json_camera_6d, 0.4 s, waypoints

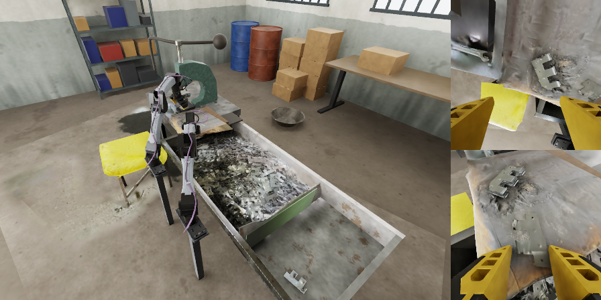R -231 -137 1561, -5 2 100, 100 -6 5, 52. L -340 -337 1632, 5 63 78, 72 51 -46, 93. Camera 1067, 0 -78 -62
{"right": {"position": [-0.231, -0.137, 1.561], "rotation": [-0.061, -0.998, 0.014, 0.997, -0.061, 0.054], "gripper": 0.052}, "left": {"position": [-0.340, -0.337, 1.632], "rotation": [0.687, -0.588, 0.427, 0.725, 0.513, -0.460], "gripper": 0.093}}

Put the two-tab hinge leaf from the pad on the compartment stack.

{"right": {"position": [-0.232, -0.152, 1.548], "rotation": [-0.065, -0.998, -0.011, 0.996, -0.065, 0.057], "gripper": 0.047}, "left": {"position": [-0.340, -0.337, 1.632], "rotation": [0.687, -0.588, 0.427, 0.725, 0.513, -0.460], "gripper": 0.093}}
